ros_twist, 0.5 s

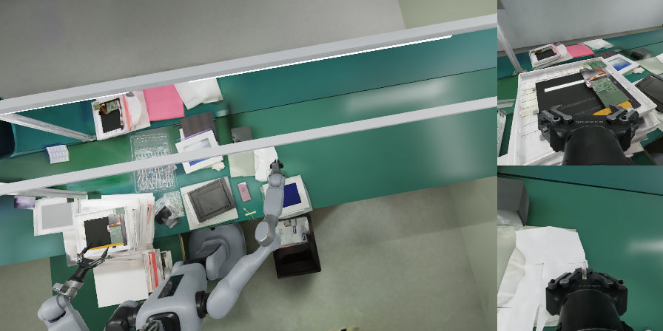R 636 -676 74, 53 -23 -82, -12 -97 20, 9. L 302 466 353, 74 -30 -60, -38 -92 0, 102. Camera 506 -450 1454, 9 -1 -100, -18 -98 -1

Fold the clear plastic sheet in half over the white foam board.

right_twist: {linear: {x: 0.000, y: 0.000, z: -0.024}, angular: {x: -0.01, y: 0.00, z: 0.00}}
right_gripper: {position: 0.028}
left_twist: {linear: {x: 0.000, y: 0.000, z: 0.000}, angular: {x: 0.00, y: 0.00, z: 0.00}}
left_gripper: {position: 0.102}
